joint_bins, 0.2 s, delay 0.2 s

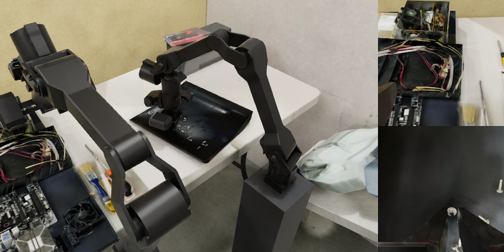R joints 13 118 83 -55 0 -10, 368 -144 20, 0 0 -100, 39 -92 0, 8. L joints -2 69 74 -44 0 1, 350 222 297, 78 -2 -63, -3 -100 -1, 86. Camera -286 367 718, 57 -51 -64, -66 -75 1

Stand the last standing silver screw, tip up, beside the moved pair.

128 128 128 128 128 128 0 128 128 128 128 128 128 255
